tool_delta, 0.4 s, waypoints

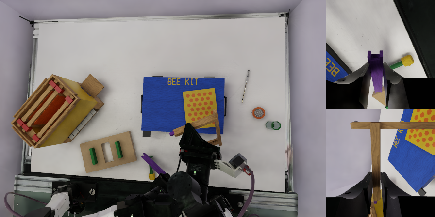R 0 595 -29, 17 49 86, 16 84 -51, 13. L -91 782 -219, 36 93 2, -52 23 -82, 20. Camera 896, -13 99 5, 99 13 0

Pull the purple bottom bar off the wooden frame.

R500500500500500500487 L479495546474477541480
